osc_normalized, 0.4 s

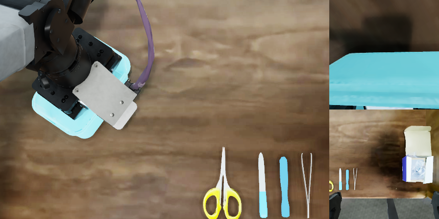R 275 -260 309, 46 -2 -89, -1 -100 2, 90. L 397 163 21, 3 -10 -99, -81 58 -8, 54. Camera 148 -2 700, 30 8 -95, 2 -100 -8

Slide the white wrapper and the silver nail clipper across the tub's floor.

[0.000, 0.000, 0.000, 0.000, 0.000, 0.000, -1.00, 0.002, 0.002, 0.006, 0.010, 0.008, -0.003, -0.54]
